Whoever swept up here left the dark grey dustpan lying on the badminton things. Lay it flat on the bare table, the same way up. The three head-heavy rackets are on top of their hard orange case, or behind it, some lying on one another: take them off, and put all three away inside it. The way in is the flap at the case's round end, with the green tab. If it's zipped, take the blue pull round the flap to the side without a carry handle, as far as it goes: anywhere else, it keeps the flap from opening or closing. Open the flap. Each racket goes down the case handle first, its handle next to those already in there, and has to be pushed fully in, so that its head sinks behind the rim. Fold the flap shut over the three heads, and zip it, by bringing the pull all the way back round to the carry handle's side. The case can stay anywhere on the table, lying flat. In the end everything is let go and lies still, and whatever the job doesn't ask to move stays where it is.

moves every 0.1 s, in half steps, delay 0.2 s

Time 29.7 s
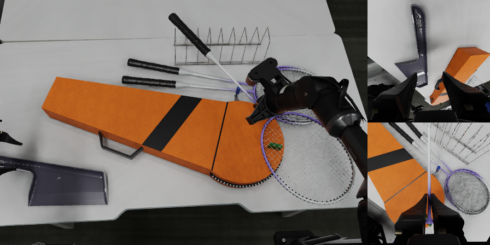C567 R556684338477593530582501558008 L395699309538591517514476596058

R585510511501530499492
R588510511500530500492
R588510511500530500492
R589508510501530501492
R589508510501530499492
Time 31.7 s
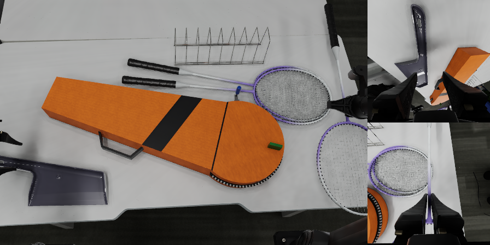C567 R618702344502593538600500495008 L395699309538591517514476596058

R527594503
R521582501
R514568499
R506556497
R503552497
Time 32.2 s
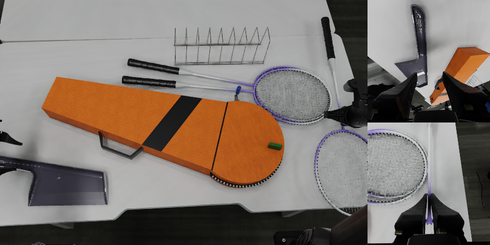C567 R622717345501592538600501495008 L395699309538591517514476596058

R500540494
R500528494
R500518494500502500518
R500516494499502499518
R500516492497502500514
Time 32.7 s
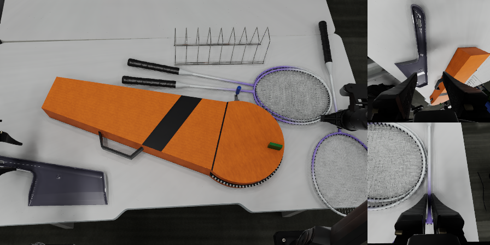C567 R622721346501592539600501496011 L395699309538591517514476596058

R498516490
R497516492
R498512493
R500508497
R494458495
